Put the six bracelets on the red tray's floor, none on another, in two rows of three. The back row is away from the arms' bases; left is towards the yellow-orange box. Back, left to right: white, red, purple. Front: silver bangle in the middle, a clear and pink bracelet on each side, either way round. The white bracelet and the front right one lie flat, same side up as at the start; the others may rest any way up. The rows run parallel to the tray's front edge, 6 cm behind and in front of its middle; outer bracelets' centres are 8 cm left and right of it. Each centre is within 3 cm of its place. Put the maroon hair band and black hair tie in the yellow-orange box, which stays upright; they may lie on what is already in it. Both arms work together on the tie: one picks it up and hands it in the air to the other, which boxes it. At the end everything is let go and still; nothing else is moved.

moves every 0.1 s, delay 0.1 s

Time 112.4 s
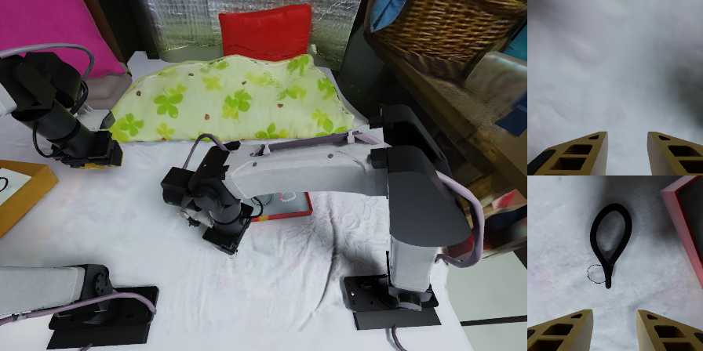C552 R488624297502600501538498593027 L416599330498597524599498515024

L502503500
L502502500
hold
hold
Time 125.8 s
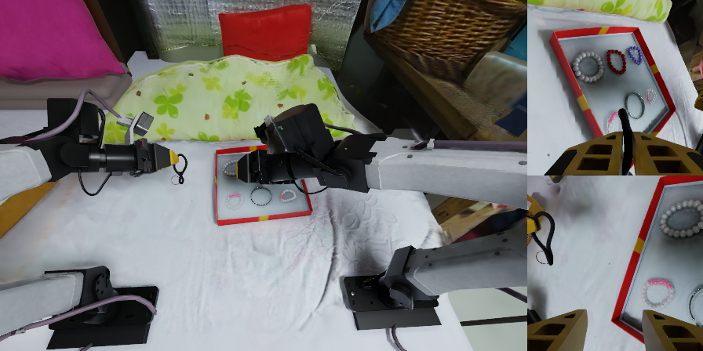C552 R496597330431563536572554543035 L454597335575549545564430469005

R539501503497502491500 L459496497502493501496
R539499504498502491505 L459493499503494501496
R536496505499502492505 L458490502504494502496
R535492507500502493505 L457489505505494503496
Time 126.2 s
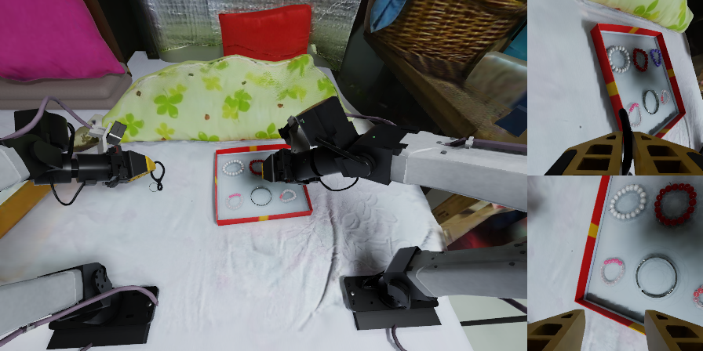C552 R512600332443574536582546533039 L440601332569552550566427484005

R534489508500502493500 L456488506506494504496
R534487509500501493500 L455489505505493504496
R533487510501501493500 L454490504505493504496
R533488510501501493505 L454491504504493504496
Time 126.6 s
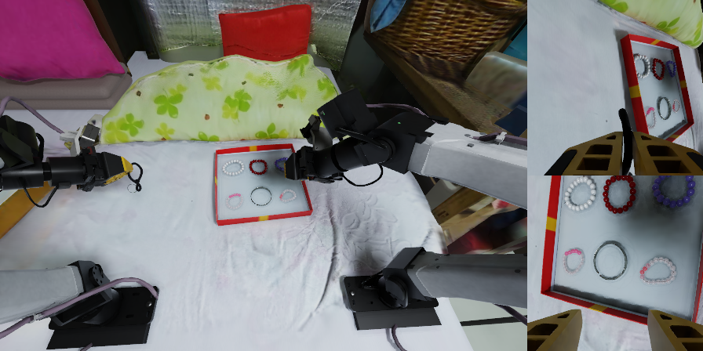C552 R526601333456583534589538524042 L426601331563554555568426495005

R534489510501501493505 L453491504504493504496
R535489510501501492505 L453492504503493504496
R536490510501501492500 L452493503502492505496
R536490511501501491500 L452494502501492505496
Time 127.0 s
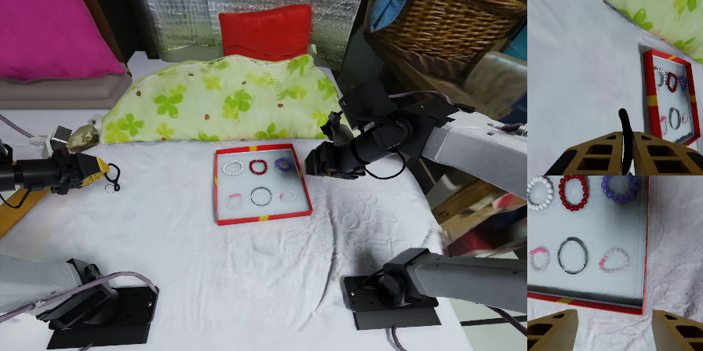C552 R540601335467589532594530516048 L412602331558556560567426504005

R538491512500501491500 L451495501500492505496
R538492512500501490505 L450496501499491505496
R539496513499501489505 L450497500499491505496
R540498512498501488505 L450497499498491505496
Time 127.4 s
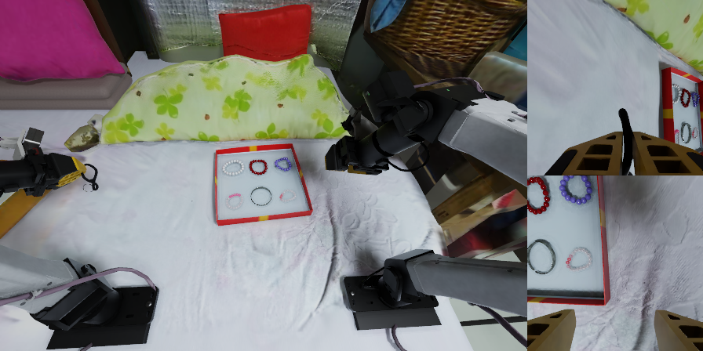C552 R553599337476592530597522509052 L398603331550558564567427514005

R542499512498501487500 L450498498497491504496
R542498512498501487500 L449498498497490504496
R543498512498502487500 L449499498497490504496
R540498512498501487500 L450499497496489504496
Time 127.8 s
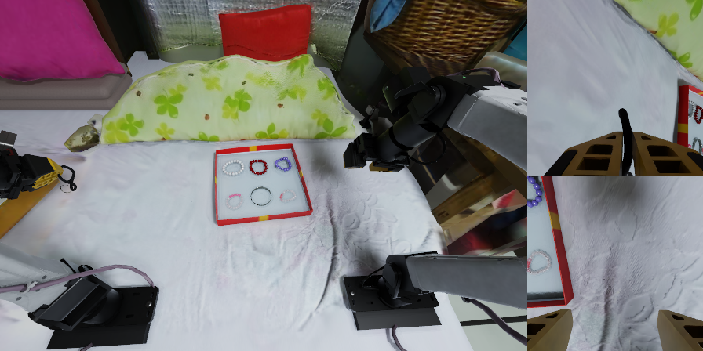C552 R567600339488596527599512503055 L384604330542562566566429524005

R537498510498501488500 L450499496496489502496
R527499508498499491500 L449499496495488502496
R519498507499499493500 L448499496495488501496
R510498506500498495500 L450499495495488501496
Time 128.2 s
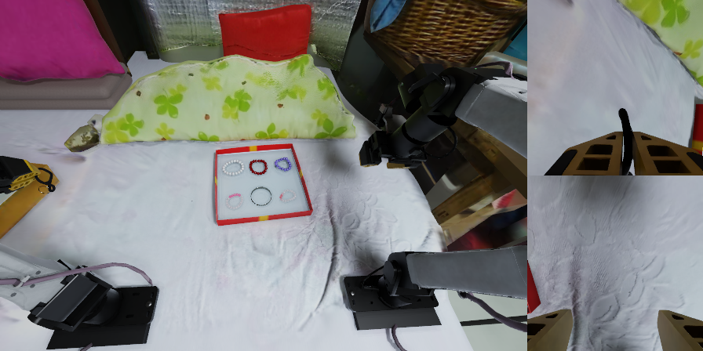C552 R578600341498597524600502499055 L369606330534566567565432534005

R506498505500498497500 L449499495495487501496
R503498505500498498505 L449500494495487501496
R503498505 L449500494494487500496
R502498505 L449500493494487500496
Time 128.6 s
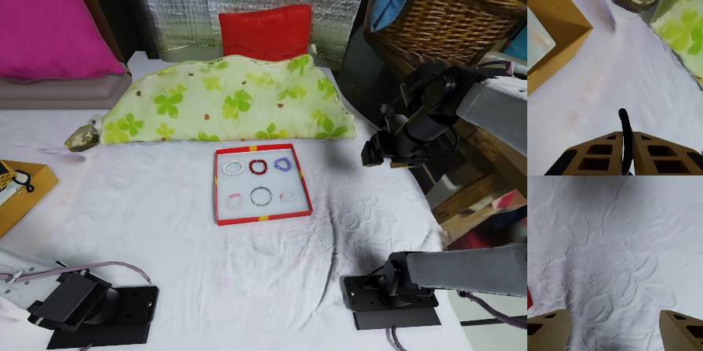C552 R579600341500597524600500499058 L355607329526569567560434545005

R502498504 L449500493494487501496
R502498503 L449500493494487501496
R501499502 L449501492494486500496
L449502492494486500496
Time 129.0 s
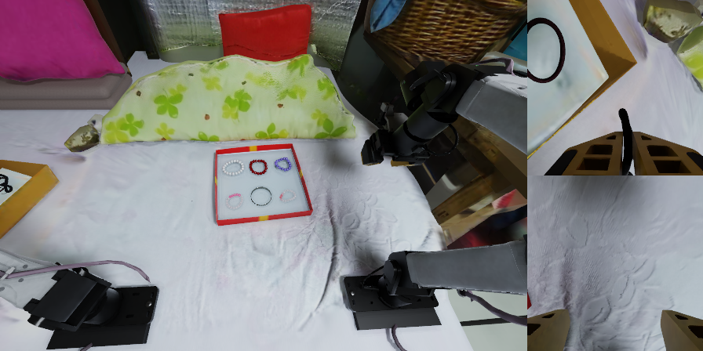C552 R579600342501597524600499500059 L340608329518573566555437555005

L450502491494486500496
L451505491494486500496
L451508491494486500496
L459519490494486500496
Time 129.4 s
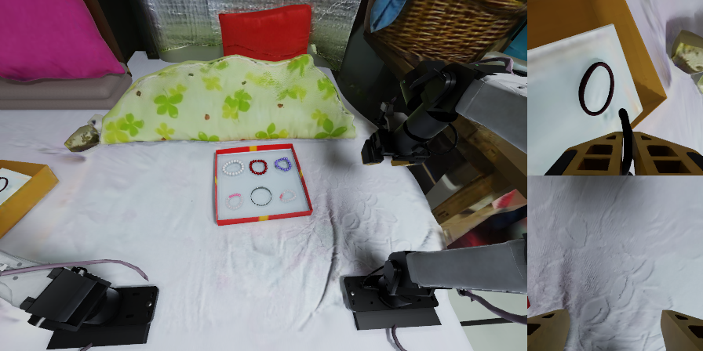C552 R580600342501597524600499501059 L326611328510577563548440564005

L467528490494486500496
L478530491495489500496
L489532491496491498496
L497527491496494496496
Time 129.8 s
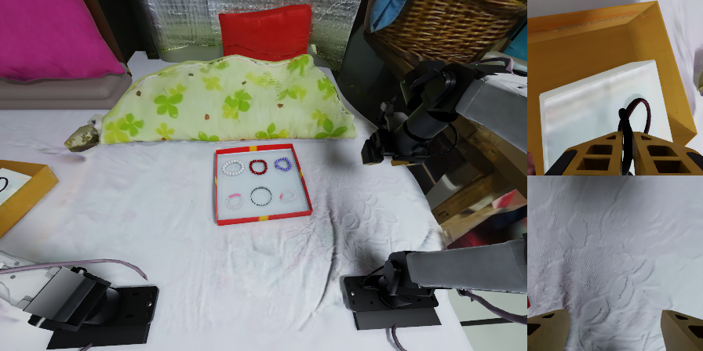C552 R580600342501597524600499501059 L316617328501579561543444571005

L499519491497495496496
L498510493498497497516
L498506494499497498516
L497505492499498498512
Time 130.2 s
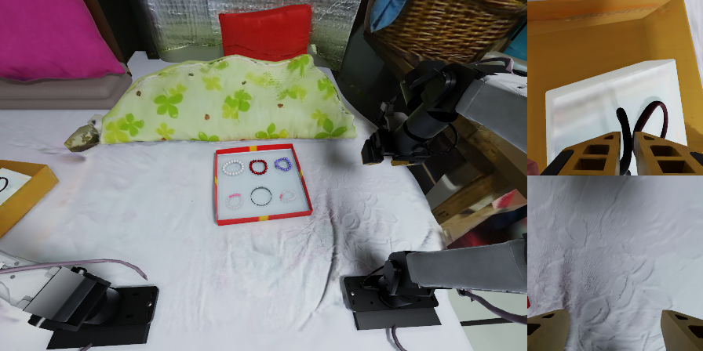C552 R580600342501597524600499501059 L317621328501580560540445573013

L496505490
L493504486
L490503482
L486494480
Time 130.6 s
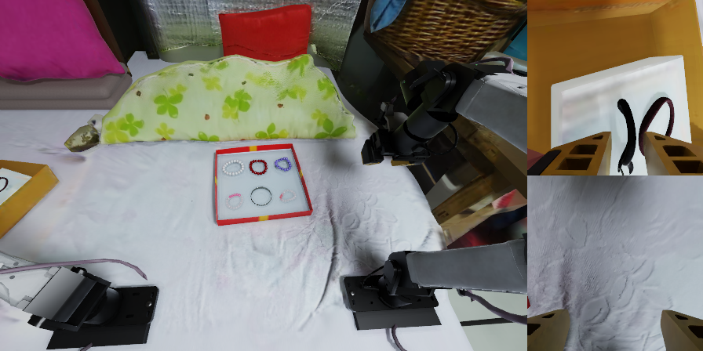C552 R580600342501597524600499501059 L317623325503581559537444574019

L482483480500500503500
L481467484501501505520
L483458487501502506520
L485458490502502506510
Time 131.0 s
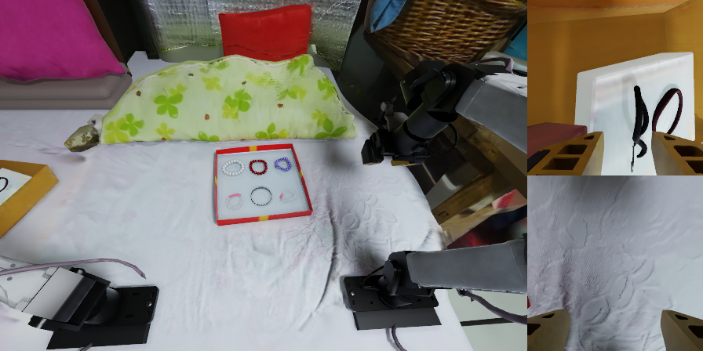C552 R580600342501597524600499501059 L315618319504582558534444576034

L486464493502502506521
L489472495502501505520
L491478497502501504510
L493480497502501504500
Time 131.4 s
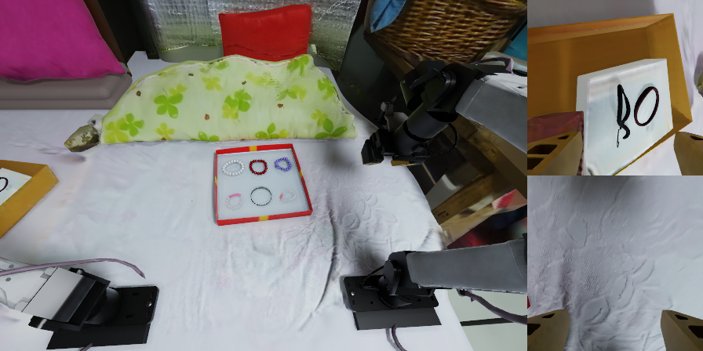C552 R580600342501597524600499501059 L312607318502581558536445576059

L493482497502501504500
L493484497502501504500
L493486497502501503500
L494487497502501503500
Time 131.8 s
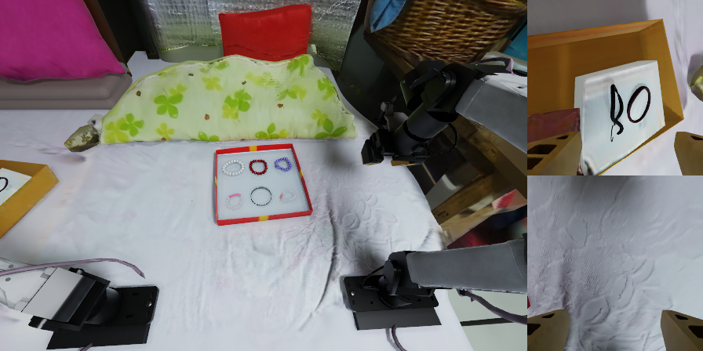C552 R580600342501597524600499501059 L312603317501581558536445575059

L494487497502501503500
L494487497502501503500
L494490498502501503500
L494493498502501503500
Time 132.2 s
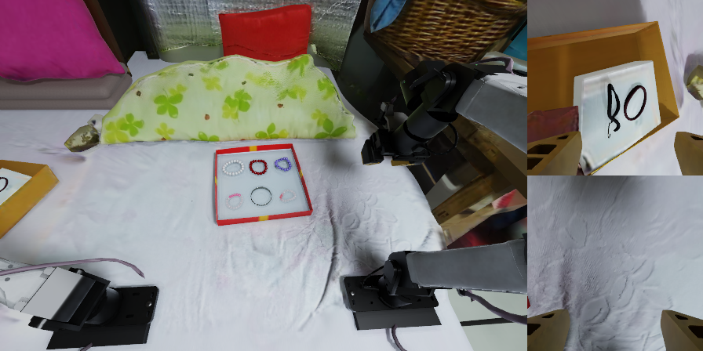C552 R580600342501597524600499501059 L312600317501581558537445575059

L495495498502501502500
L495495498
L495495498502501503500
L496495498502501503500
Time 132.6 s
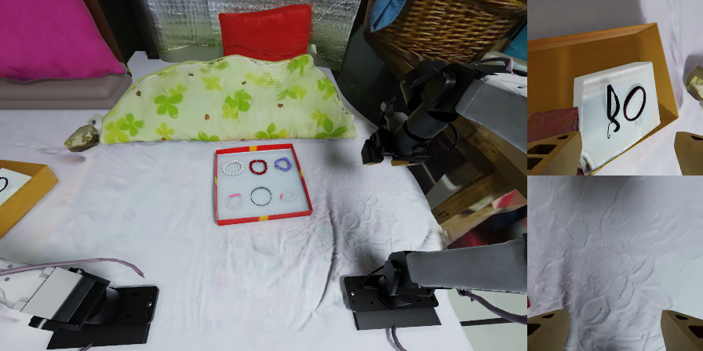C552 R580600342501597524600499501059 L311600317501581558537445575059

L497495498
L497496499
L498496500
L498497501
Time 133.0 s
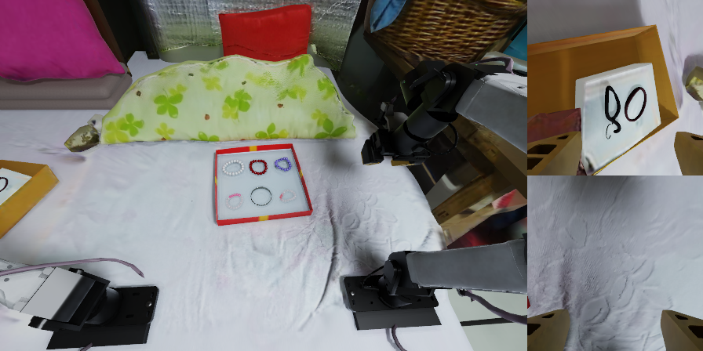C552 R580600342501597524600499501059 L311600316501580560538445574059

L499498500
hold
hold
hold
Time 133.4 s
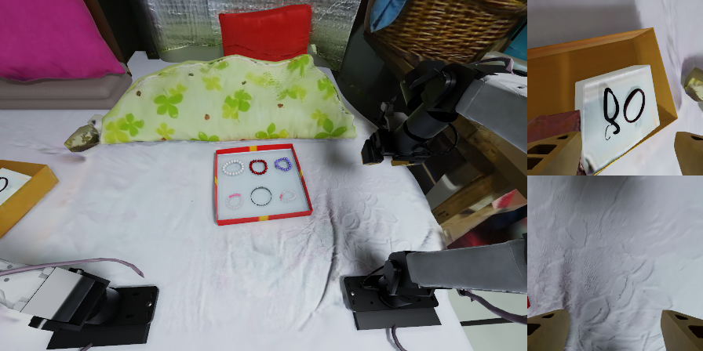C552 R580600342501597524600499501059 L310599317500580560539445574059

hold
hold
hold
hold
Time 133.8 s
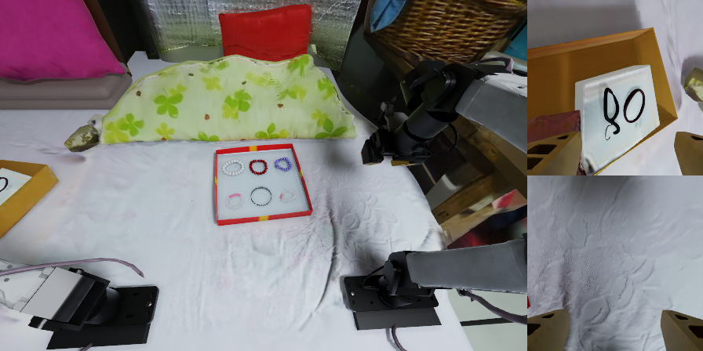C552 R580600342501597524600499501059 L310599317500580560539445574059

hold
hold
hold
hold
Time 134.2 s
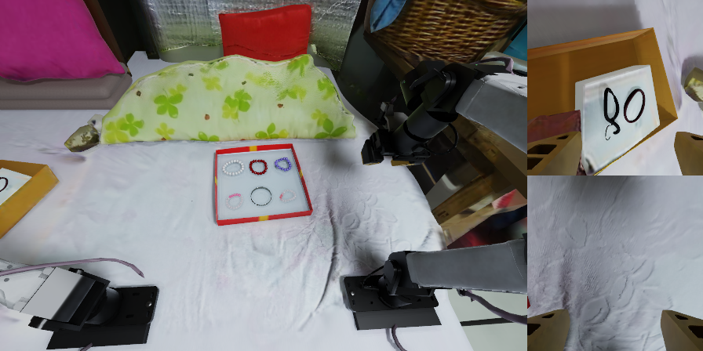C552 R580600342501597524600499501059 L310599317500580560539445574059

hold
hold
hold
hold
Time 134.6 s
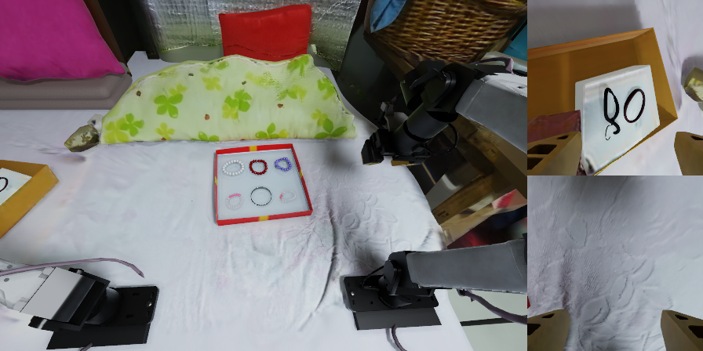C552 R580600342501597524600499501059 L310599317500580560539445574059

done
